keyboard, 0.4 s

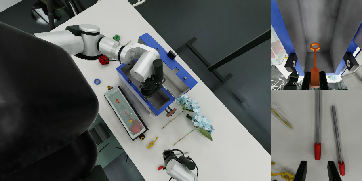R 190 847 -238, -4 100 -1, 14 0 -99, 35. L 95 667 135, 23 94 -27, 75 0 66, 12. Camera 894, 0 98 22, 100 0 0

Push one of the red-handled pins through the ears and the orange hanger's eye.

R> d1 f18 L> x12
